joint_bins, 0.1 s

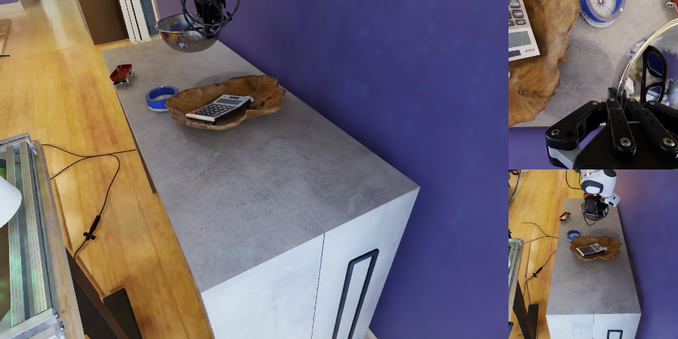R joints 27 28 -5 -109 36 137 -15, 571 305 166, -7 37 -93, -18 91 38, 8. Camera 206 -532 432, 38 67 -64, 84 -53 -6

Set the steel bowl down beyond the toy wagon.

130 130 129 131 128 128 130 0
